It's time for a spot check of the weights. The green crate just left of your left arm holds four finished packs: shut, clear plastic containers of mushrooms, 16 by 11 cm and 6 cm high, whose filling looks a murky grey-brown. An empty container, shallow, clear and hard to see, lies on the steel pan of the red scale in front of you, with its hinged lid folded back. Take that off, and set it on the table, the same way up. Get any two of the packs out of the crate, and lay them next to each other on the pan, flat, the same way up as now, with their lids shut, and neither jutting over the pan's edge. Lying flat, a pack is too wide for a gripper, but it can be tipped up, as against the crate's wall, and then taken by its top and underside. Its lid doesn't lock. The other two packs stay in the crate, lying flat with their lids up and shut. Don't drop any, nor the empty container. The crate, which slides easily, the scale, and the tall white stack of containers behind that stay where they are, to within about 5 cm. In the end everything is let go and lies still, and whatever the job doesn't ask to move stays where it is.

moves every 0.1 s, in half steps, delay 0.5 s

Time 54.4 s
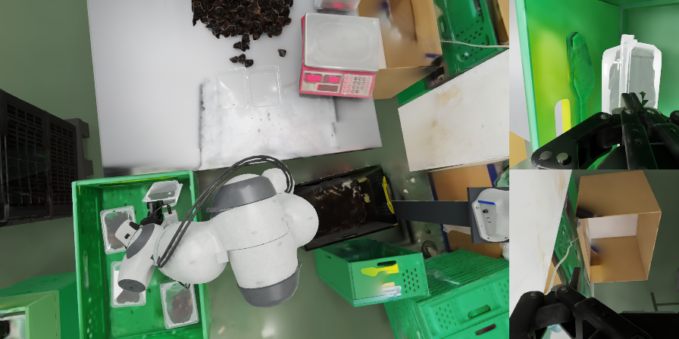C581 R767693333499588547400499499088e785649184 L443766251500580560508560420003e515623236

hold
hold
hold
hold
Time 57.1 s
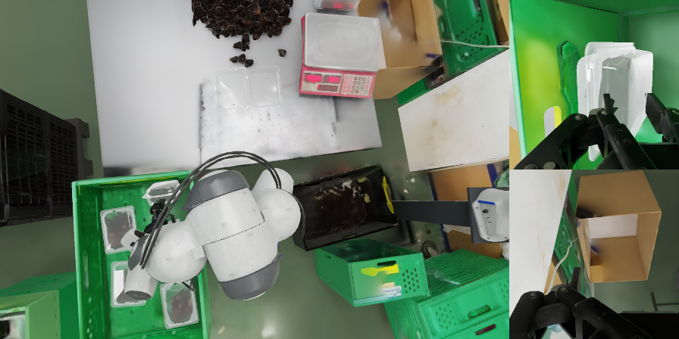C581 R767693333499588547400499499088e785649184 L445771248501571570508570429039e504625238

L488502500501496504500
L488502500501496504500
L488502500499494504500
L488502500499494504500
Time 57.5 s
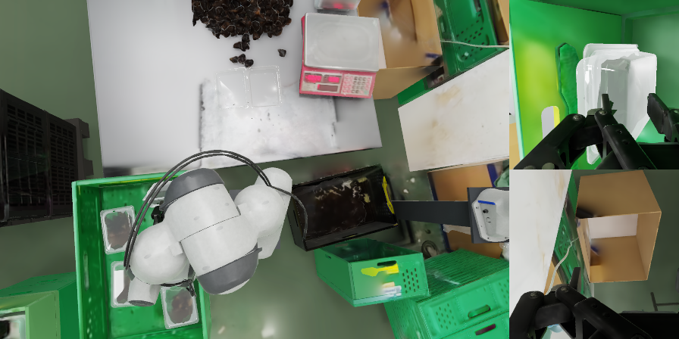C581 R767693333499588547400499499088e785649184 L446772247502566575507575434041e495628239

L488502500499494504500
L488502500499494504500
L488502500499494504500
L484496507499494504506
L481490515499492504506
L481486525497492504518
L482484531495492503513
L483484536487490502525
L485484538482490501516
L487488536474490499523
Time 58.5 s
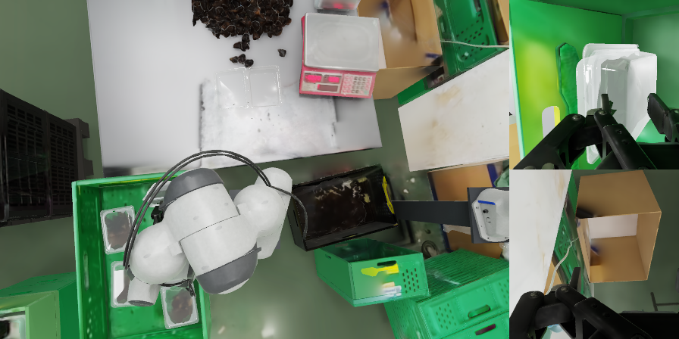C581 R767693333499588547400499499088e785649184 L445772248502565576507575435044e495629239

L492492535467490500515
L495498528464490500510
L498502520462490499500
L501510508460490499500
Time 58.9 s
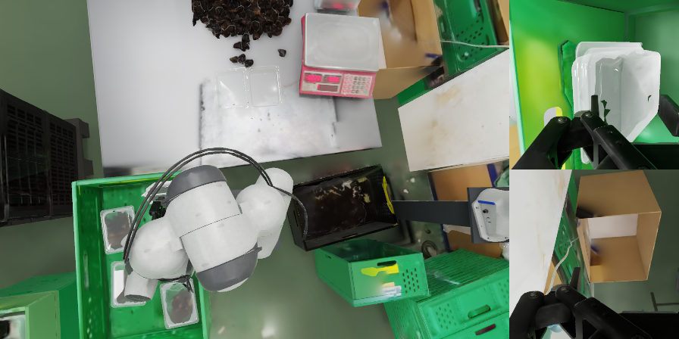C581 R767693333499588547400499499088e785649184 L444773251503569572506572431067e497628241

L501516504460490497500
L502520502466492496492
L504524501472492495492
L505524497478492496485e496500513
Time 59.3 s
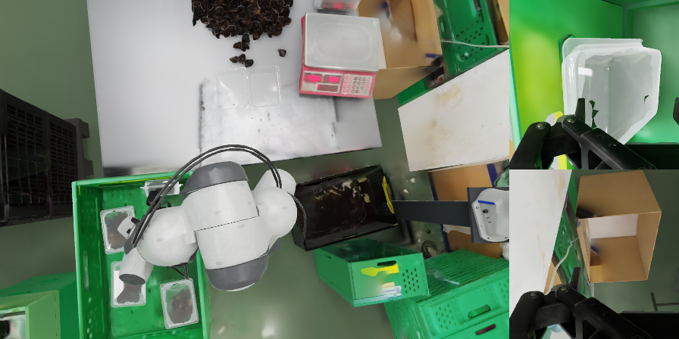C581 R767693333499588547400499499088e785649184 L442774256503578562507562422084e503625241

L506534491477492494492
L509530485479492494489e492502513
L508538477477490494500
L508538477479492494460
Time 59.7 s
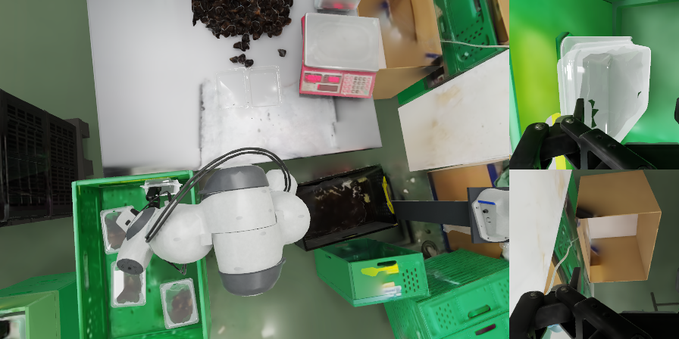C581 R767693333499588547400499499088e785649184 L442773255502585553507552415081e510623240

L511536474477490494460e488502512
L500500500500500500460
L500500500500500500460
L501508492498500500460
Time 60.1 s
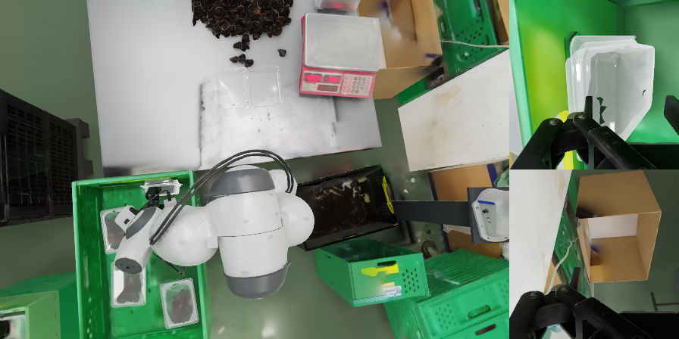C581 R767693333499588547400499499088e785649184 L442771256502585553506552415068e512623239

L502514486496498499465
L503520482494498499474
L504520491494500499483
L504520499494502499492
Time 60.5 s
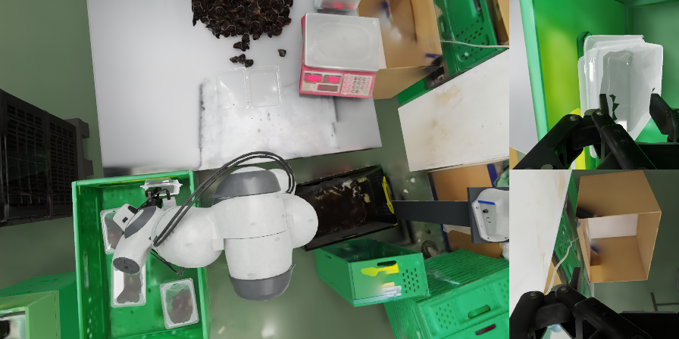C581 R767693333499588547400499499088e785649184 L441768259503584554505554416040e514622238

L504520499494502499492
L504520499494502499492
L504520499494502499536
L504520499494502499536
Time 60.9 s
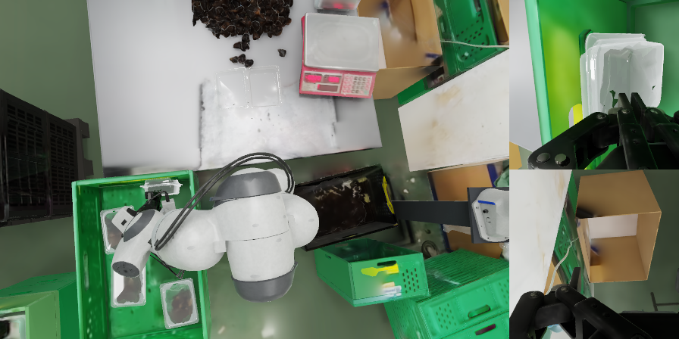C581 R767693333499588547400499499088e785649184 L441767257502583556506555417008e515622238

L504520499494502499535
L505514507496502499527
L504510513498502500517
L505506515500502500508
L503504515
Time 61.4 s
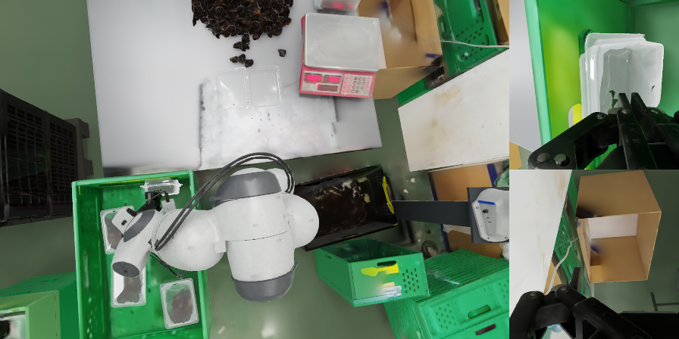C581 R767693333499588547400499499088e785649184 L441767257502583555506555417013e515622238

L504502513
L504502513
L504502513
L504502513
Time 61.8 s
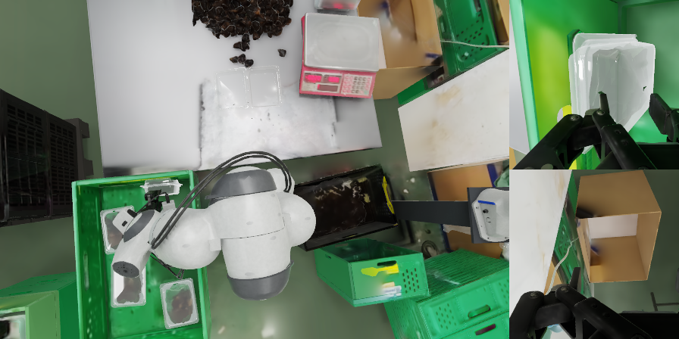C581 R767693333499588547400499499088e785649184 L441769255503584554506553416044e513623238

L504502513
L504502513
L504502513
L504502513
L504502513
L504502513
L504502513
L504502513
L504502513
L504502513
L504502513
L504502513
L504502513
L504502513
L504502513
L504498511516500503500
L504492511532500504500
L505490507546500504500
L502488500554498506500
L495492493540498505500
L488494490523496506500
L484490497511496506515
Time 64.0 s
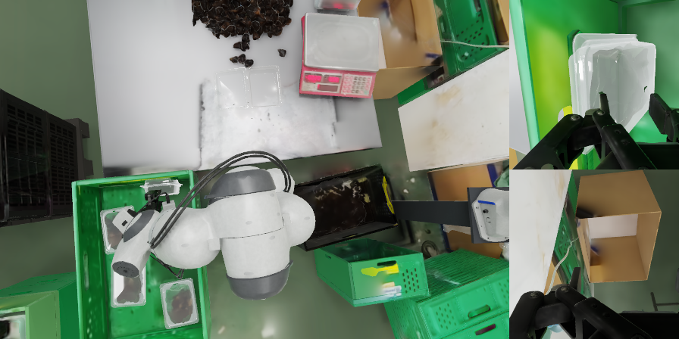C581 R767693333499588547400499499088e785649184 L441769256503583556505556417044e512623239

L482484507505496505515
L483484513505494505528
L485482518505494505519
L486486524503494505529
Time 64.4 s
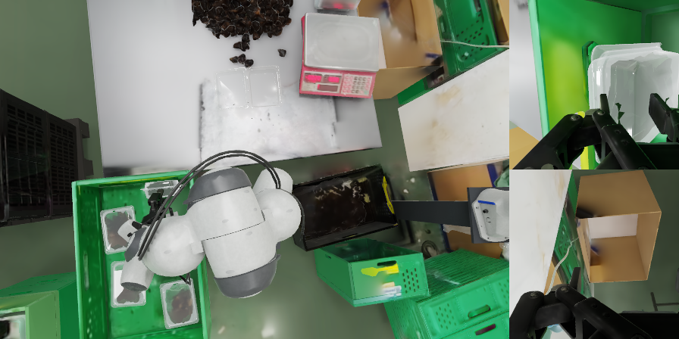C581 R767693333499588547400499499088e785649184 L444768257504569572504572431044e505625239

L489490526499496504523
L490490521499494504514
L489490514499494504505
L490490508499492504500
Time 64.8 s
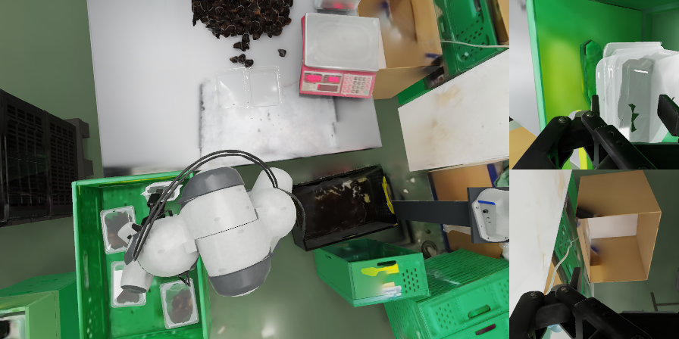C581 R767693333499588547400499499088e785649184 L443769257504568573503573432061e502626239

L491490504499492504500
L491490504499492504500
L491490504499492504500
L493490505499492504500
